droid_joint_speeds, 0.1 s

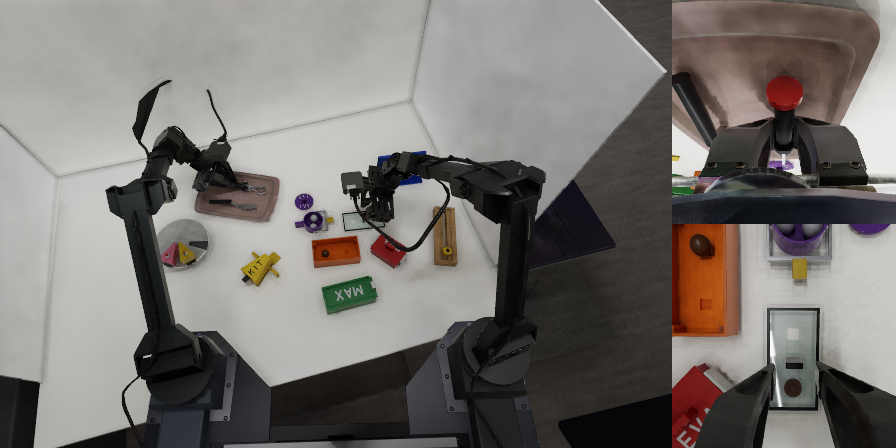R joints 17 30 15 30 42 -98, 390 -94 55, -2 37 -93, 100 6 1, 30. L joints 11 61 -36 146 -83 -56, 520 275 23, -16 -59 -79, 97 -25 -1, 13. Camera -118 6 942, 47 -2 -88, -5 -100 -1

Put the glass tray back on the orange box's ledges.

[0.00, 0.00, 0.00, 0.00, 0.00, 0.00, 0.55, 0.00, -0.03, 0.05, 0.00, 0.02, 0.01, 1.00]
